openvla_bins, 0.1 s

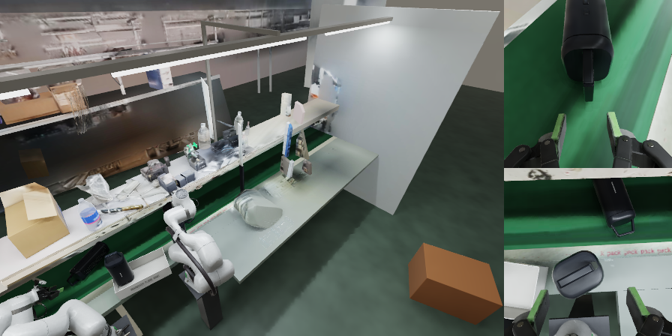R -518 311 1644, -34 48 81, 73 -41 55, 91. L -1234 767 1511, 22 7 97, 96 16 -23, 52. Camera 1635, 0 -80 -60

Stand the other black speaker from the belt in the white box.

128 128 128 128 128 128 255 131 128 139 128 128 128 146
